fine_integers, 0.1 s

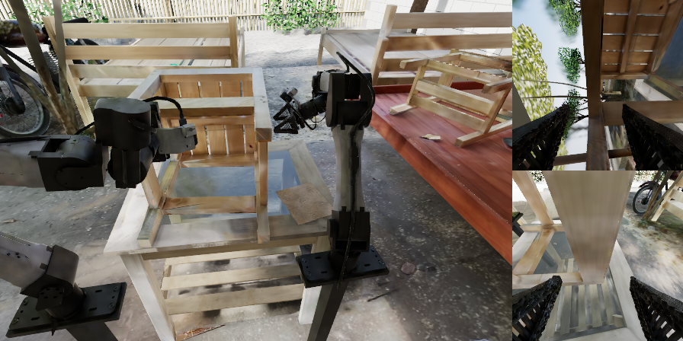R 476 -252 163, 19 87 -45, 98 -21 0, 94. L 205 95 329, 100 -5 -5, -5 -1 -100, 76. Camera -345 -37 581, 79 -14 -59, -17 -99 0
47575,-25210,16277,-17395,-14030,-10703,9400,20503,9457,32915,-12313,12773,-12291,7608

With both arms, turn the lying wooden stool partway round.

47214,-23775,16573,-16307,-13640,-10773,9400,21002,9733,33593,-12197,12172,-12018,7502
